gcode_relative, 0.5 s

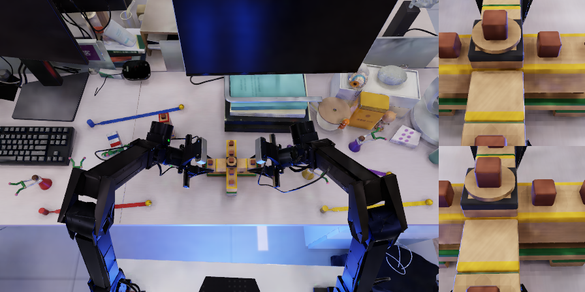R 365 -61 64, -3 86 -51, 100 3 -1, 31. L 362 68 63, 2 -86 -51, -100 -3 1, 31. Camera 13 3 945, 43 4 -90, 4 -100 -3

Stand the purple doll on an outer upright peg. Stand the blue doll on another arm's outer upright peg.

T1 G91 G1 X7.8 Y-14.8 Z-6.7 A-3.2 B0.1 C-2.9 S55.6
T2 G91 G1 X5.5 Y14.8 Z-7.0 A2.5 B0.6 C2.4 S55.3
